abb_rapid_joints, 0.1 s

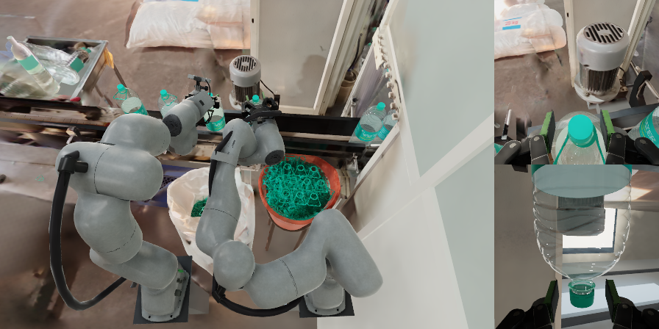R joints -68 -85 90 -131 159 152 101, 627 -76 336, 97 13 -19, -15 99 -7, 60. L joints -22 9 7 -138 7 208 -5, 657 111 325, 84 -26 -48, -30 -95 0, 58. Camera -183 -24 1182, 50 -1 -86, -3 -100 -1
T_ROB_R: MoveAbsJ [-68.2,-84.8,89.5,-130.6,158.8,152.4,100.7], vmax, fine, tool0;
T_ROB_R: g_MoveTo 59.6;
T_ROB_L: MoveAbsJ [-21.6,8.6,7.3,-138.3,6.7,207.9,-4.6], vmax, fine, tool0;
T_ROB_L: g_MoveTo 57.7;

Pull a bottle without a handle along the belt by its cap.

T_ROB_R: MoveAbsJ [-65.8,-84.8,88.7,-133.1,158.7,152.4,100.4], vmax, fine, tool0;
T_ROB_R: g_MoveTo 87.6;
T_ROB_L: MoveAbsJ [-21.7,6.8,7.3,-140.5,6.8,208.8,-4.2], vmax, fine, tool0;
T_ROB_L: g_MoveTo 87.5;
